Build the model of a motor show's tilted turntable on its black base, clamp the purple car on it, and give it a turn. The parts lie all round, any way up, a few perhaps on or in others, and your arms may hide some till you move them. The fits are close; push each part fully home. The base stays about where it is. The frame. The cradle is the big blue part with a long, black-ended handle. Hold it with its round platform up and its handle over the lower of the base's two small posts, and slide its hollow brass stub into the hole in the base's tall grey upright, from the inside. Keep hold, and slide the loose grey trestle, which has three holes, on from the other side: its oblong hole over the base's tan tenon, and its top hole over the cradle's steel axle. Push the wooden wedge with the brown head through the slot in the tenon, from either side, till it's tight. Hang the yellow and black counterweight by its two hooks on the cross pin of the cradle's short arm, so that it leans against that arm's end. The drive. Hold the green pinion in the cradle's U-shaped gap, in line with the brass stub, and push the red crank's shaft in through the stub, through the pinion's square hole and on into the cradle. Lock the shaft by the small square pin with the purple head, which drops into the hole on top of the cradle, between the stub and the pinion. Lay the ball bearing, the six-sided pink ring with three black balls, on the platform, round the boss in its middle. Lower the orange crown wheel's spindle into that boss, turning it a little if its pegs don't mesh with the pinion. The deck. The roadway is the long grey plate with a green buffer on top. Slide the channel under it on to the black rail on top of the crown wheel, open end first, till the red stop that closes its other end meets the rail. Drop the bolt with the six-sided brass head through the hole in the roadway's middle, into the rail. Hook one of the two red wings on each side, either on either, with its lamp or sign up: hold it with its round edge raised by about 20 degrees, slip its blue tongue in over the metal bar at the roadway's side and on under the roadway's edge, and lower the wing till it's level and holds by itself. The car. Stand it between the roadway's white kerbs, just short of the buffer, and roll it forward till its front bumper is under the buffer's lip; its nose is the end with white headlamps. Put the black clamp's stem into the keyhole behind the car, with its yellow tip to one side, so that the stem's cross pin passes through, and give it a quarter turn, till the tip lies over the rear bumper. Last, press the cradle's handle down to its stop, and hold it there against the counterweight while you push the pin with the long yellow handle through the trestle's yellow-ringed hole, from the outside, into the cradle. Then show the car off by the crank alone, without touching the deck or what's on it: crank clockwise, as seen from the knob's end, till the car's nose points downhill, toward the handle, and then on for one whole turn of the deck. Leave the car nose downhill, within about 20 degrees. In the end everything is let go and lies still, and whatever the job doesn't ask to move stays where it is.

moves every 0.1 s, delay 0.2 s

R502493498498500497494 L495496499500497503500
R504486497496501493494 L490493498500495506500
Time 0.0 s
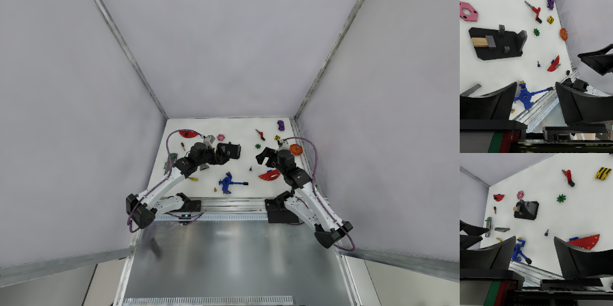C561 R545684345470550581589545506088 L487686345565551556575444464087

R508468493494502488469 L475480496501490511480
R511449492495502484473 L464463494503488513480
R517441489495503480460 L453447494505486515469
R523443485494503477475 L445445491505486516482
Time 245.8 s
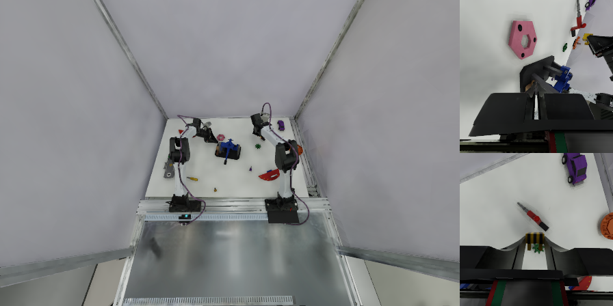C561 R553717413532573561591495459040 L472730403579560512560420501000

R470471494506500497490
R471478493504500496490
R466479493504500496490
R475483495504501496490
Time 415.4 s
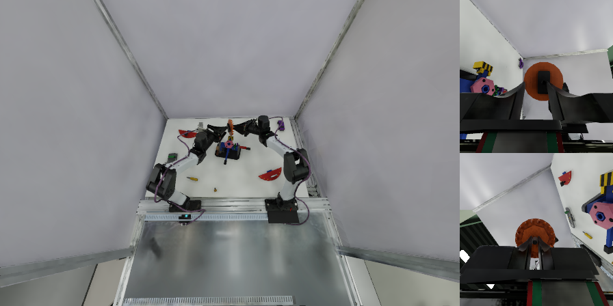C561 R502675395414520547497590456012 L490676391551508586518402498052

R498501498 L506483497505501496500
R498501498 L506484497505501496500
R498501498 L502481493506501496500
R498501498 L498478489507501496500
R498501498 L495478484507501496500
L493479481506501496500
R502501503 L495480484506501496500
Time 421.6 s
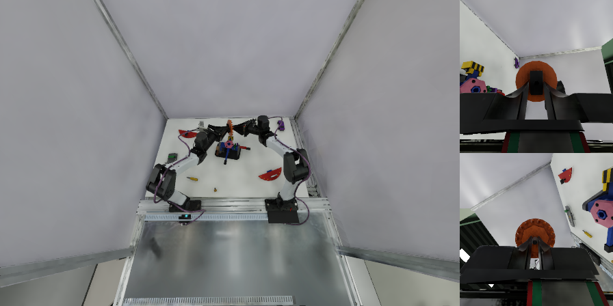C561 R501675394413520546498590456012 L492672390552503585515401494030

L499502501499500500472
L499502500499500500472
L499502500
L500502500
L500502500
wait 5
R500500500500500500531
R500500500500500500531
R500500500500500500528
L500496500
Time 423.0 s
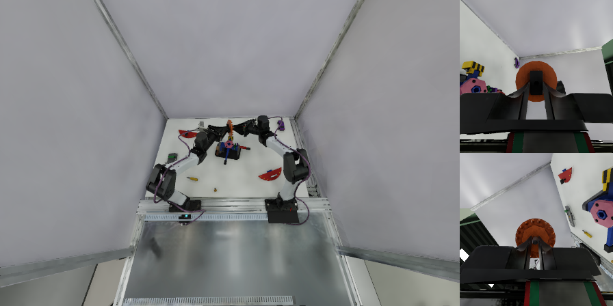C561 R501675394413520545498590457027 L492673390552504585516401495029

R502502501 L500491499503500499490
R502502501 L500491499503500499490
R502502501 L500492499503500499490
R507500498 L499492499503500499490
R511499496 L499492500503500499490
R517498491 L499492500503500499490
R523496487 L500492499
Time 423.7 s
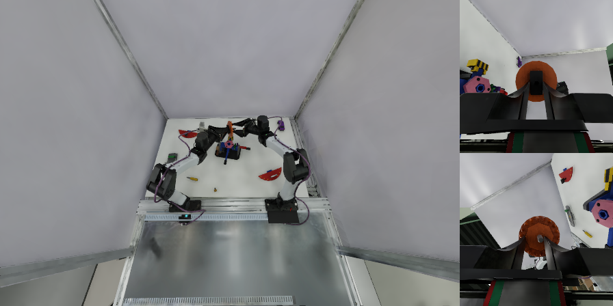C561 R500674394413519545498590457042 L492675390552506585517401497029

R531498480502500498500 L500494499
R534498473505500496500 L499495499
R528506468511499493500 L499497499
R521514467516498490500 L500498499
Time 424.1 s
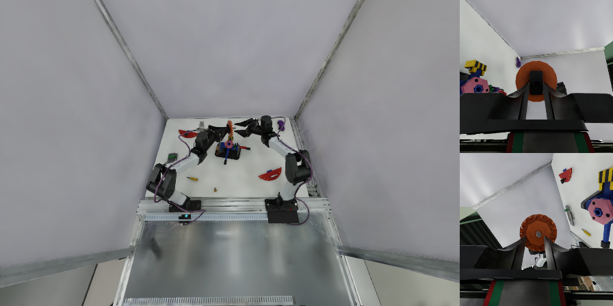C561 R506673392413519546497591458042 L492673390552505585516401496029

R513523469519498487500
R509526473522498486500
R507524477524499486500
R505522479527500486500
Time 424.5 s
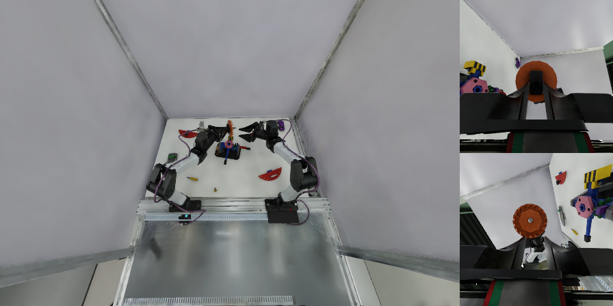C561 R512677384414520546505595470042 L492673390552504585516401495029

R504521482528501485500
R502521482528501485500
R500521483528501485500 L500499500499499503490
R500522483528502485500 L500500500498498507490
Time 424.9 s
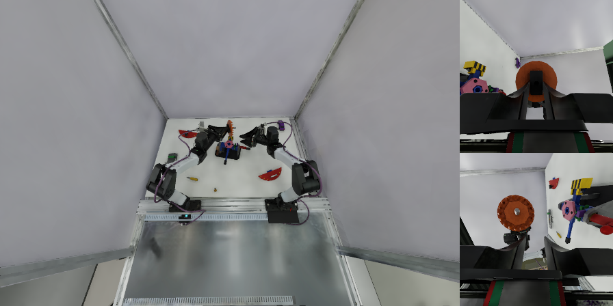C561 R513684378415520549518598490042 L492673390552504585516401495029

R500523484528502485500 L500503500496497514490
R501523485528502485500 L500506502494496520490
R501521487528503485500 L502510501493496525490
R501521487528503485500 L502518500492496528490
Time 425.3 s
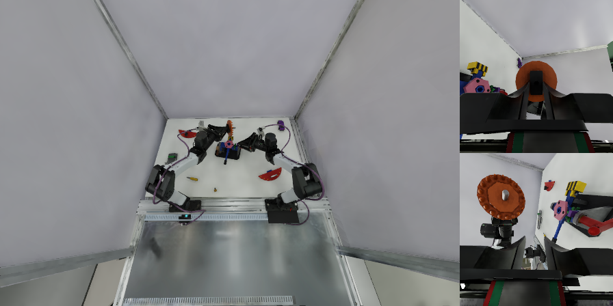C561 R511691372416520551530594513042 L492672390552507585522403494029

R500521487528503485500 L501527500490496530490
R500521488528503485500 L499532499489497532490
R500521489528504484500 L498533500489497532490
R501521489528504484500 L498535500489498533490
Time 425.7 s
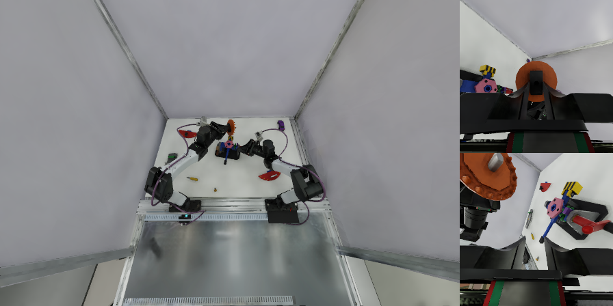C561 R509698366418519554542584534042 L494670390548519586542409496029

R501521489528505484500 L498541501489498534490
R502522490528505485500 L498546500487499535490
R502521492526505485500 L497548499487500535490
R502522494524506486500 L496545499488500535490
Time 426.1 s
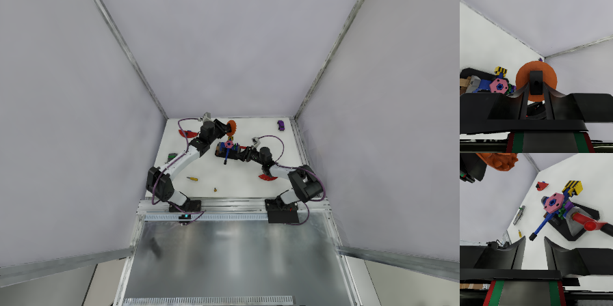C561 R507705361420517557552567553042 L494671390541532585563422499029

R505516498518506489500 L495543498489501535490
R507510501512506493500 L494541497489502535490
R510504504507506496500 L493541496489503535490
R509503503504505498500 L492541496489503535490
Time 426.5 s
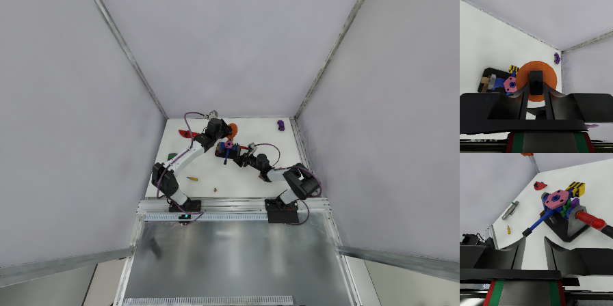C561 R505711358421515560558550564042 L496677390533546582581442500029

R509506501502504498500 L492541495489503535490
R508507500501503498500 L492542495489504535490
R507507499500503498500 L490542494489504535490
R505505499 L488541493489505534490
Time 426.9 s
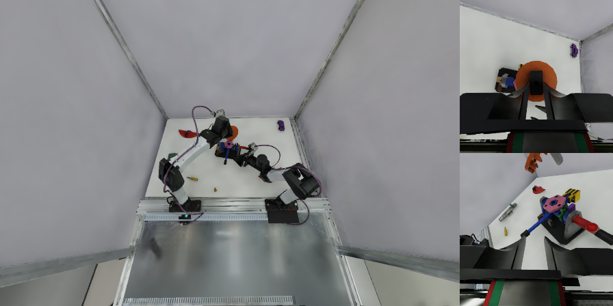C561 R506710359423512562560545566042 L497681390524557579593464498029

R502503500 L487535493491503527490
L487532493492502522490
L488530494493500519490
L490527496494500516490
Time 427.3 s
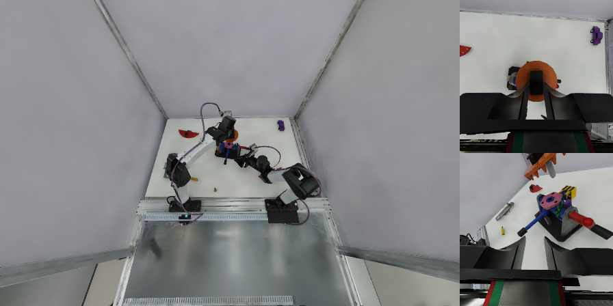C561 R507712359425514564563544564042 L497687390515565574599485493029

L492527497495499514490
L492529496495499511490
L492528496495498510490
L492528496495498509490
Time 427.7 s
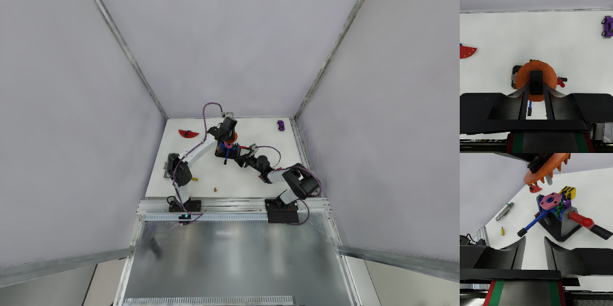C561 R507711359425514564563544564042 L496690390512567573599492491029

L492528496495497509490
L492528496495497509490
L492528496495497509490
L492528496495498509490
L493528496495498509490
L493527495495498508490
L495521495496498506490
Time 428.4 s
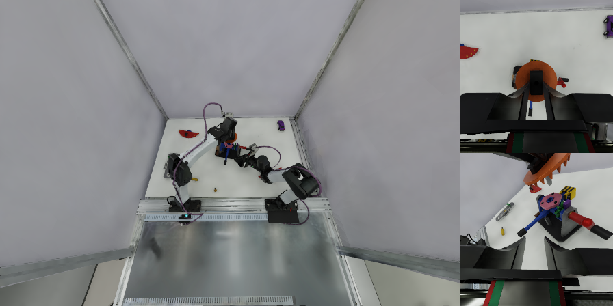C561 R507711359425514564563544564042 L496691390511567573599494491029

L495511496497499504490
L496501497
L497497499
L499497500
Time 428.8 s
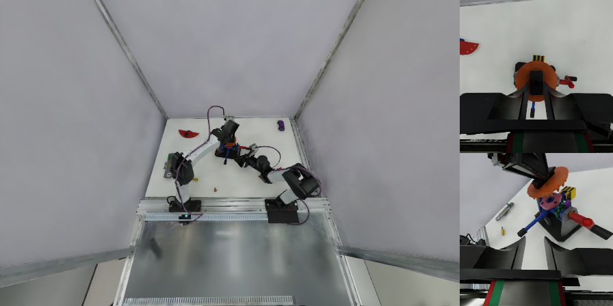C561 R507711359425514564563544564042 L494697389505571571600500492029

L500496500
L500496500
L500496501
L501495501
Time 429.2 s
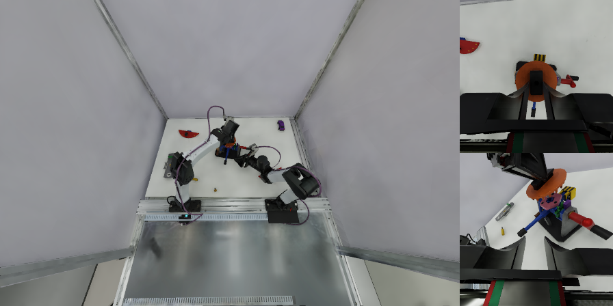C561 R507711359425514564563544564042 L494698388504571570600501492029

L501495501
L501496501
L501495501
L501498501
L501501500500499497490
L502504500500498497490
L502504500500498497490
L501503500
L501503500
L501503500
